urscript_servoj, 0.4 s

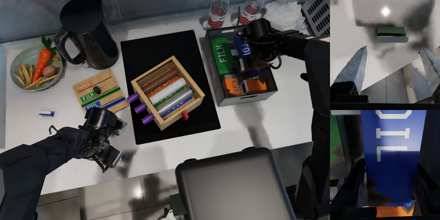R joints 1 120 -92 31 -14 3, 455 -354 54, 24 -21 -95, -8 -98 20, 46. L joints -29 103 -59 30 8 18, 269 197 61, 0 0 -100, -72 -70 0, 61. Camera 162 40 743, 29 -7 -96, -24 -97 0
servoj([0.0163, 2.0991, -1.6061, 0.5490, -0.2497, 0.0460]) # right
rq_move(139) # right
servoj([-0.5060, 1.7953, -1.0246, 0.5213, 0.1436, 0.3143]) # left
rq_move(101) # left

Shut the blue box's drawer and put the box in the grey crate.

servoj([0.0120, 2.1131, -1.5742, 0.5018, -0.2510, 0.0382]) # right
rq_move(241) # right
rq_move(99) # left
